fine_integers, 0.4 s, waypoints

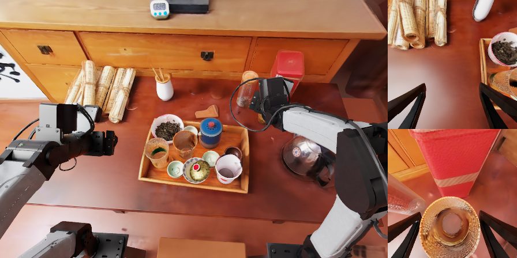R 485 -253 98, 71 -29 -64, -39 -92 -1, 94. L 279 302 156, 60 -2 -80, -3 -100 0, 88. Camera -17 -1 709, 53 4 -85, 5 -100 -1
48510,-25332,9806,26561,-5445,12492,9442,27903,30171,15627,29693,-412,9848,8788

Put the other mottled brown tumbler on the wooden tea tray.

48495,-25512,9748,26486,-5425,12419,8853,27939,30168,15608,29695,-435,9844,8914
